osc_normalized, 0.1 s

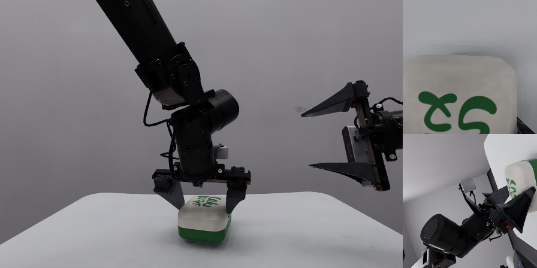R 316 -191 180, 41 90 -13, -34 1 -94, 87. L 351 -7 48, 41 -11 -90, -26 -97 0, 87. Camera -39 -6 203, 100 1 -3, 1 -100 -1

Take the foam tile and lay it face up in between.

[0.000, 0.000, 0.000, 0.000, 0.000, 0.000, -1.00, -0.001, 0.000, 0.011, 0.000, 0.000, 0.000, -1.00]
